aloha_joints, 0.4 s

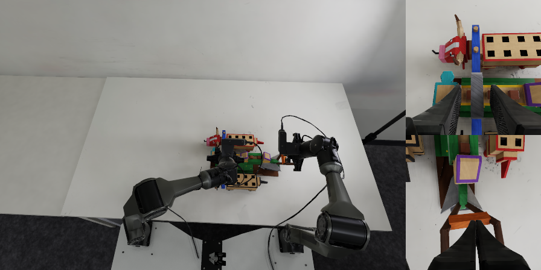R joints -8 80 -60 15 60 -103, 299 -286 163, 28 17 -94, 96 -3 28, 0. L joints -64 108 -81 43 56 -84, 303 -33 141, 65 0 -76, -2 -100 -1, 33. Camera -81 34 996, 48 3 -88, 4 -100 -1
[-1.113, 1.880, -1.412, 0.756, 0.969, -1.466, 0.33, -0.138, 1.396, -1.040, 0.254, 1.039, -1.794, 0.00]

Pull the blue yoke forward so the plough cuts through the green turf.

[-1.110, 1.883, -1.410, 0.756, 0.962, -1.469, 0.28, -0.138, 1.396, -1.040, 0.254, 1.039, -1.794, 0.00]
